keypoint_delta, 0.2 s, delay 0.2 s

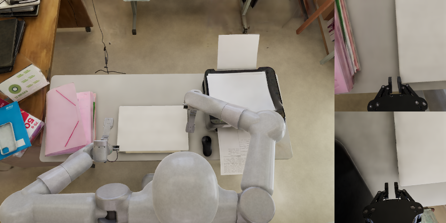R 123 1279 475, 2 98 20, -100 0 8, 14. L -295 1267 256, -3 97 26, 100 3 -1, 13. Camera 1328, -1 94 34, 100 1 0

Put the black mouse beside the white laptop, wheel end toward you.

R496497488541499496461500501 L500488503554498499474500513
